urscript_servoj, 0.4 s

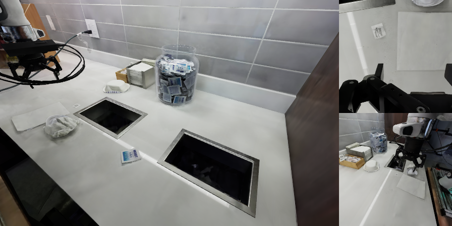R joints 14 -13 9 -148 4 135 -64, 393 170 125, 0 1 -100, -99 11 0, 88. Camera 236 -565 400, 67 43 -61, 56 -83 3
servoj([0.2422, -0.2355, 0.1644, -2.5788, 0.0624, 2.3607, -1.1157])
rq_move(0)

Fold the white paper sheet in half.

halt
